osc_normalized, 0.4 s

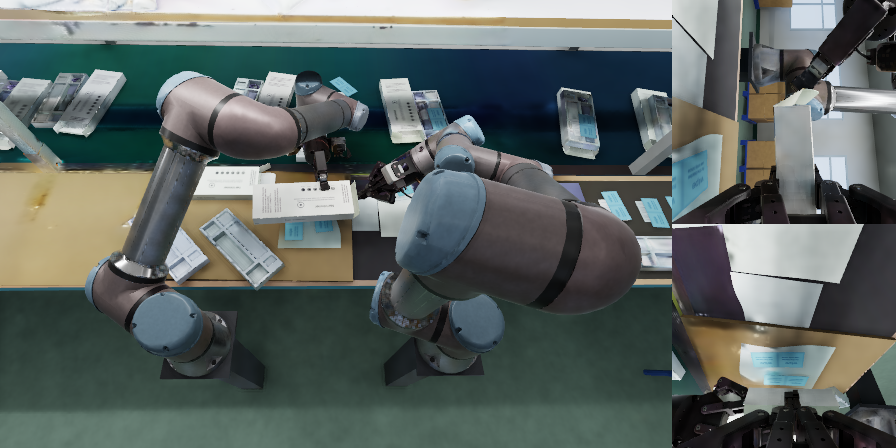R 356 -104 136, -8 72 -69, -99 -12 0, 0. L 380 0 122, -99 -17 0, 0 1 100, 31. Camera -175 -5 930, 49 -3 -87, -1 -100 2

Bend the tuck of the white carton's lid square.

[-0.014, 0.100, 0.101, -0.395, -0.046, -0.007, 1.00, 0.000, 0.000, 0.000, 0.000, 0.000, 0.000, 1.00]
